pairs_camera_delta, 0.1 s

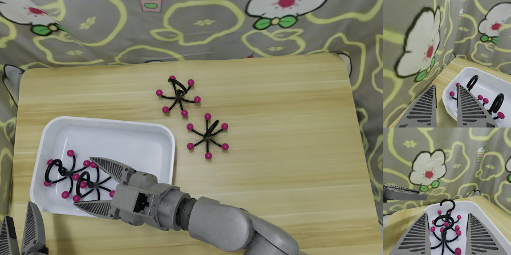R -227 120 601, -89 -14 44, 26 -94 22, 90. L -374 193 596, -42 -62 66, 84 -54 4, 50. Camera 777, 0 -23 -97

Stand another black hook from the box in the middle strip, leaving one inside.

R: position x=-19 y=+3 z=-5 rotation rx=+0.5 ry=-0.6 rz=-1.9 grip=+2 | L: position x=+0 y=+0 z=+0 grip=+1
